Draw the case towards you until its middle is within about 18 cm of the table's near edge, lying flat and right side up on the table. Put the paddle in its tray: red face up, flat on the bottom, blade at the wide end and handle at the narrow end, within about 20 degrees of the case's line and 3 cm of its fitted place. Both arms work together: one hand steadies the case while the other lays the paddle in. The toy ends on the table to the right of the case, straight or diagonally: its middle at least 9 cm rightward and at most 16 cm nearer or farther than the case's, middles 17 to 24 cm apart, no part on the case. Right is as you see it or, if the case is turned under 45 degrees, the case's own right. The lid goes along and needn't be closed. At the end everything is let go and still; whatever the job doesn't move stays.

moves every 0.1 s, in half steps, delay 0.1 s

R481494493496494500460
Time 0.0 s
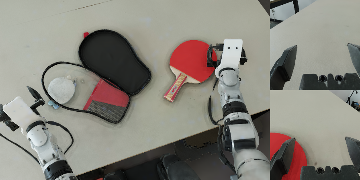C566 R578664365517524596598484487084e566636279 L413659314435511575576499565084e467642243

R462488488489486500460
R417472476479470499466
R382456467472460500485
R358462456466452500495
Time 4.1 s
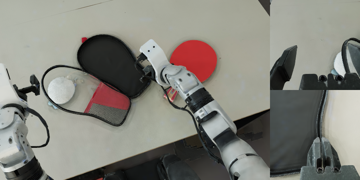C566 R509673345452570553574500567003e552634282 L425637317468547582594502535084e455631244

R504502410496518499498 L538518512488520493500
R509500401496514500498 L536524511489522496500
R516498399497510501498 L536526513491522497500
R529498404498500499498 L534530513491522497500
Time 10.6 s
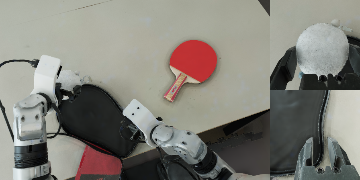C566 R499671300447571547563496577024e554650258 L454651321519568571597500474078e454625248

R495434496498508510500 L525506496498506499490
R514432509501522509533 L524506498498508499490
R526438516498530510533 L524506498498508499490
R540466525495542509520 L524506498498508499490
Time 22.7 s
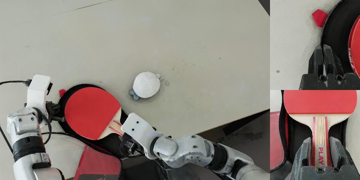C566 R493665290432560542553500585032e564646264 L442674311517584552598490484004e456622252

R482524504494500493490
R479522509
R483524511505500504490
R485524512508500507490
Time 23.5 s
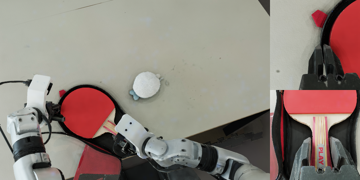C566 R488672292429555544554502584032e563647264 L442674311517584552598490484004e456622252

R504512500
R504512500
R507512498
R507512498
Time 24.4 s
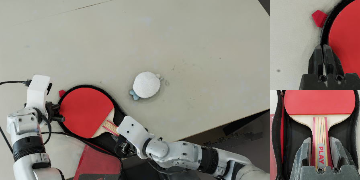C566 R487672292427551545553502585031e564647263 L441674311517584552598490485004e456622252

R505508498500500496514
R505506498500500496512
R499494502
R500474500499504502500 L500498500500498500514
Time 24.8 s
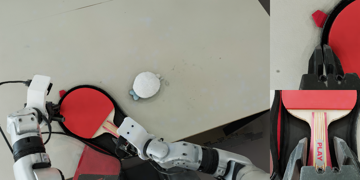C566 R488674292429554545553500585044e564647263 L442674311517584552598490484004e456623252

R503454499499506502500 L500496500500498500508
R516414502499514504500 L500482500502494501500
R530384507499520504500 L499466504506490502500
R562392529499524502500 L493436506509482505500
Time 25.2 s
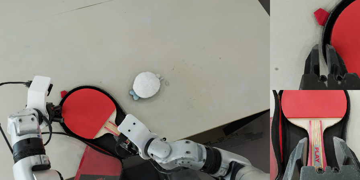C566 R491665293433554550559499581044e563647263 L442673310516585551598490486012e455623250

R592416551500524500500 L490410509512474507500
R611442569500524500532 L473402503514468509500
R612452571499524502532 L458406499515466510500
R608458570499522502520e583458529 L442414496515468510540
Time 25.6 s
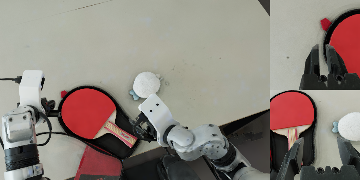C566 R506651302441554560571499570064e565646264 L439661310504582557600495501012e452623246

R600460565499520504500e587450524 L440422495514470509540
R570470547495516507500 L452438497511478506534
R539478532495510509500 L466452500509484503515
R519486518495506507500 L480472501508492503505
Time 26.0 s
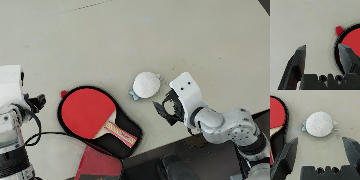C566 R522646313449554566579498562075e577640268 L431651309491579560599499516056e450620245

R511494510 L487482501506494502500
R501496503 L492486504
R501496503 L495488502
R501496503 L497488503
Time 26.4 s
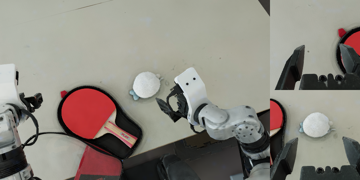C566 R524645314449555566579500561075e578639268 L429649309489578561598499519058e450620245

R501496503 L497490503
R501498503 L497492503
L497494503
L497494501
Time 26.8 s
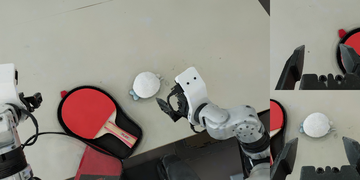C566 R524645314449555566580501560075e578639268 L429648309489578562598500519058e450620245

L497496501
hold
hold
hold
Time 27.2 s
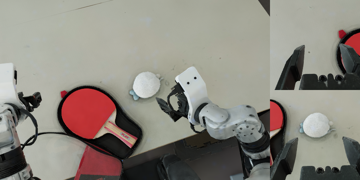C566 R524645314449555566580501560075e578639268 L429648309488577562598500519058e450619245

hold
hold
hold
hold
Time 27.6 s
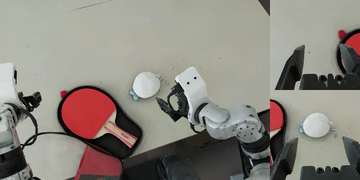C566 R524645314449555566580501560075e578639268 L429648309488577562598500519058e450619245

hold
hold
hold
hold
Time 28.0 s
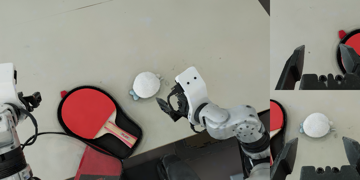C566 R524645314449555566580501560075e578639268 L429648309488577562598500519058e450619245

hold
hold
hold
hold
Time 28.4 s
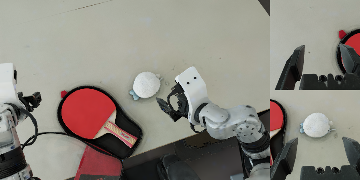C566 R524645314449555566580501560075e578639268 L429648309488577562598500519058e450619245

done
